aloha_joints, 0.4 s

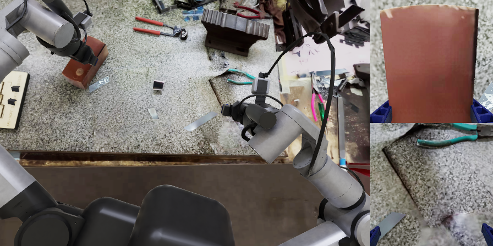R joints -94 -71 57 -114 -80 83 -31, 460 -156 135, 54 9 -84, 17 -98 0, 100. L joints 82 135 89 -76 107 71 82, 474 397 57, 26 -3 -97, -11 -99 0, 72. Camera 137 47 862, 28 -5 -96, 29 -95 14
[1.423, 2.357, 1.551, -1.330, 1.867, 1.235, 1.438, 0.70, -1.632, -1.234, 0.999, -1.985, -1.397, 1.449, -0.549, 0.96]

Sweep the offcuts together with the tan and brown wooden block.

[1.352, 2.419, 1.552, -1.543, 1.801, 1.228, 1.183, 0.69, -1.632, -1.234, 0.999, -1.985, -1.397, 1.449, -0.549, 0.97]
